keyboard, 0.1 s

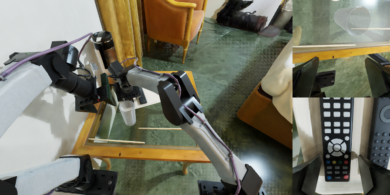R -122 545 510, -12 85 50, 97 -2 26, 68. L -179 379 323, 33 85 40, 93 -37 3, 86. Camera 567, -4 73 69, 100 5 0

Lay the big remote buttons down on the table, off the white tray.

-
